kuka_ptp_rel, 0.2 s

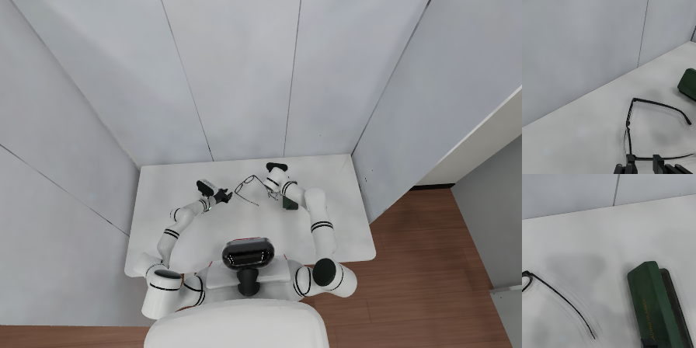R joints 77 101 -149 -43 68 65 65, 472 -164 90, 26 -17 -95, -25 -96 10, 0. L joints -24 -106 104 75 123 41 -150, 483 100 118, 57 -50 -66, -66 -75 0, 25. Camera -107 -34 1363, 48 -3 -88, -7 -100 -1

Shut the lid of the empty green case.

R: PTP_REL {A1 3.29, A2 6.04, A3 -6.38, A4 2.26, A5 -7.27, A6 0.72, A7 4.13}
L: GRIP(25.5)
